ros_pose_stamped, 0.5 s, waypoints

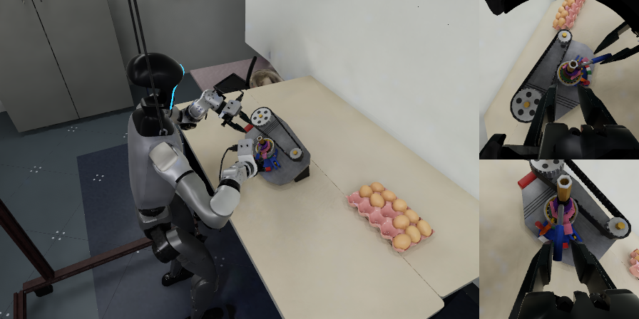R 305 -59 98, 67 60 -43, 74 -58 34, 26. L 310 52 166, 65 -51 -57, -76 -47 -45, 31. Camera -68 -805 863, 28 68 -67, 93 -38 0
right_pose: {position: {x: 0.3045, y: -0.0591, z: 0.0979}, orientation: {x: -0.718, y: -0.447, z: -0.525, w: 0.092}}
right_gripper: {position: 0.0262}
left_pose: {position: {x: 0.3096, y: 0.0518, z: 0.1662}, orientation: {x: 0.721, y: -0.514, z: 0.465, w: 0.019}}
left_gripper: {position: 0.0311}

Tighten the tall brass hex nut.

right_pose: {position: {x: 0.3354, y: -0.0744, z: 0.1158}, orientation: {x: -0.628, y: -0.602, z: -0.482, w: 0.102}}
right_gripper: {position: 0.0278}
left_pose: {position: {x: 0.3096, y: 0.0517, z: 0.1661}, orientation: {x: 0.721, y: -0.514, z: 0.464, w: 0.018}}
left_gripper: {position: 0.0315}
